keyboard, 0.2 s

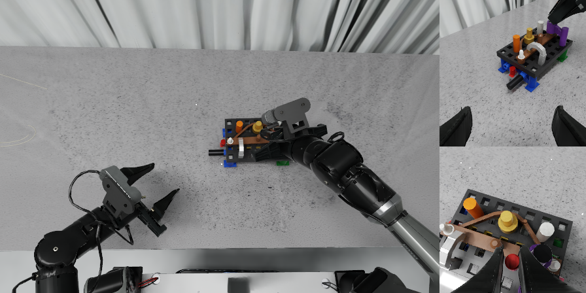R 128 601 271, -28 75 60, 92 2 40, 11. L -121 580 154, 64 37 67, 71 4 -70, 70. Camera 740, 0 93 37, 100 0 0

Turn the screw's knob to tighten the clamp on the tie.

R> d1 f2 w13 x11
